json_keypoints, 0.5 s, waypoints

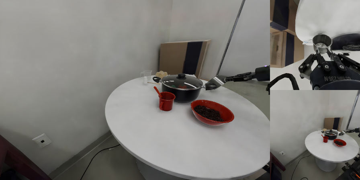R 526 -396 111, 87 19 -46, -20 98 3, 36. Camera 245 356 370, 82 -32 -47, -40 -92 -7
{"arm": {"points": [422.2, -418.3, 166.4, 531.5, -422.9, 109.7, 520.6, -368.2, 111.7]}}

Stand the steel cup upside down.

{"arm": {"points": [388.5, -421.3, 124.8, 484.4, -412.2, 52.6, 480.5, -392.6, 52.7]}}
